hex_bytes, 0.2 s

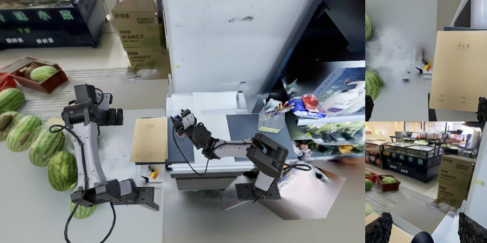R -44 742 466, -58 0 82, 81 -3 58, 61. L -325 659 398, -3 89 46, 100 1 4, 94. Camera 920, -2 87 50, 100 2 0

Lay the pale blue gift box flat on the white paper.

8C282C7417E57EA7F7387800800800800800800000
